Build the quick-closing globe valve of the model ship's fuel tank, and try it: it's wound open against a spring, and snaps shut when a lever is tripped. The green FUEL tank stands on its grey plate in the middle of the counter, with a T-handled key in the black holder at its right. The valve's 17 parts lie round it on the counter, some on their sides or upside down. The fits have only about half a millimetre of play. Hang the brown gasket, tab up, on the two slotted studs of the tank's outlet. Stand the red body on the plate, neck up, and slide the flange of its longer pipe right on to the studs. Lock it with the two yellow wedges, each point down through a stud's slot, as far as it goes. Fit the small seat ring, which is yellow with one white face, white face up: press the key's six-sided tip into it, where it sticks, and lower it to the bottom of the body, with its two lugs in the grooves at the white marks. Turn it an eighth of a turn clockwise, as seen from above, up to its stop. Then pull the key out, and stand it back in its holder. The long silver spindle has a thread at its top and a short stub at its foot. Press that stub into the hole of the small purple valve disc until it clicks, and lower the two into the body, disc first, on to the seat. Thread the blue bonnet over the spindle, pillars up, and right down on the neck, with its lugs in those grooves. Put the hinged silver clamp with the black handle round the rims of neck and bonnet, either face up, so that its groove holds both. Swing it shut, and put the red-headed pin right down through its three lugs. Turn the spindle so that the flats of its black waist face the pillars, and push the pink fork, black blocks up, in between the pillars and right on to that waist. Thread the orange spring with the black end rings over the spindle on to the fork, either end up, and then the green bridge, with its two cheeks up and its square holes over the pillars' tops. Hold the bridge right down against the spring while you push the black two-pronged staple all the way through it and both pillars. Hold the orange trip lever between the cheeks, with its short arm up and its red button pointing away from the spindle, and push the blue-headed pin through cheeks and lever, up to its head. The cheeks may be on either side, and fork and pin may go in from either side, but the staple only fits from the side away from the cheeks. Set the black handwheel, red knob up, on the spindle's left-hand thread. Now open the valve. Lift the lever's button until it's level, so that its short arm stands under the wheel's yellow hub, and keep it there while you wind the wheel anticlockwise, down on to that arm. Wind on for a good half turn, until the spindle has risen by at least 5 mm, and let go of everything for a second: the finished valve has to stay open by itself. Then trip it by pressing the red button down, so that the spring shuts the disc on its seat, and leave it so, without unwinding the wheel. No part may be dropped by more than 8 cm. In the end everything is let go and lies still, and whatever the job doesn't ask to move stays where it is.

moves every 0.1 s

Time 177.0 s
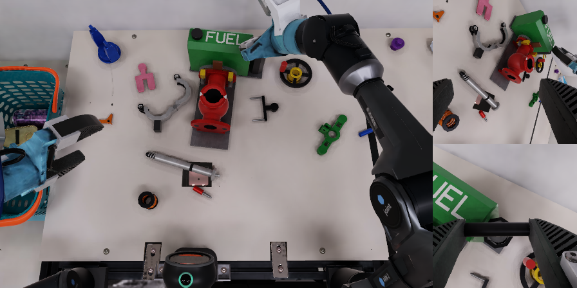C573 R519648353472579555588498547064 L438630289548564560559426531093

R500482499
R501481499
R501480499
R501479499
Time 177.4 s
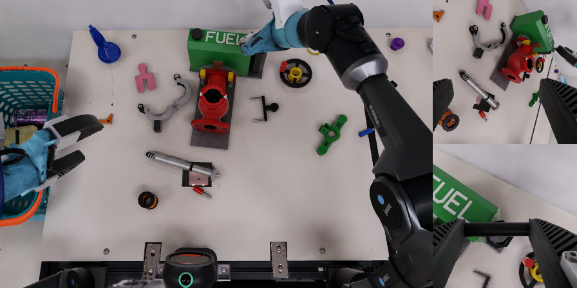C573 R518644353472579554588499547064 L438630289548564560559426531093

R503478499
R504477499
R507477499501502500490
R509478498502503500490
